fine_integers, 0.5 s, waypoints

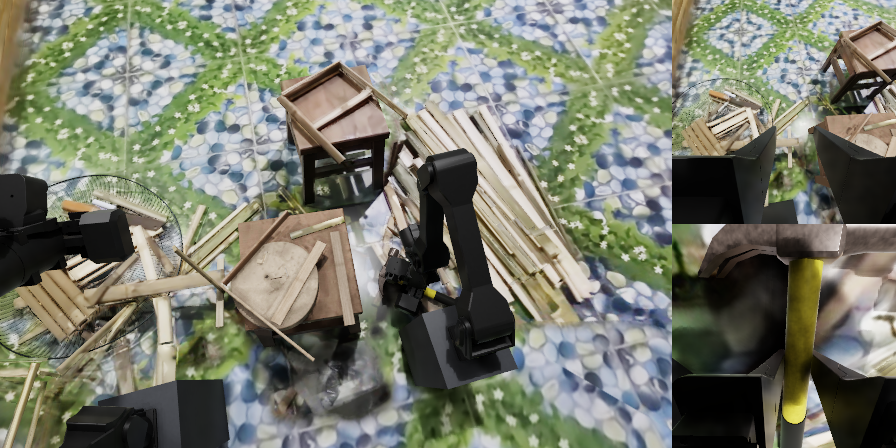R 173 -315 21, -4 -3 -100, 78 -63 -1, 18. L 274 243 557, 64 -10 -76, -15 -99 0, 33. Camera 0 -46 1007, 38 -10 -92, -25 -97 0
17304,-31537,2055,28211,13546,-808,1843,27429,24343,55652,28912,-2212,10598,3331

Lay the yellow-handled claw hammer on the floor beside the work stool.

17361,-31558,1838,28194,13536,-781,0,27429,24398,55427,28942,-2253,10587,3458
